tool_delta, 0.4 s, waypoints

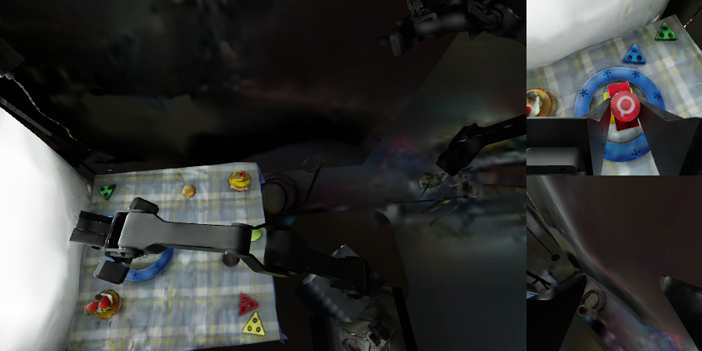R 342 540 670, -53 64 56, 72 -1 70, 86. L -339 716 154, -49 85 16, 31 0 95, 26. Camera 817, 0 91 42, 100 0 0

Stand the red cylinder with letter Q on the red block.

R500500500500500500500 L498501501500500500521
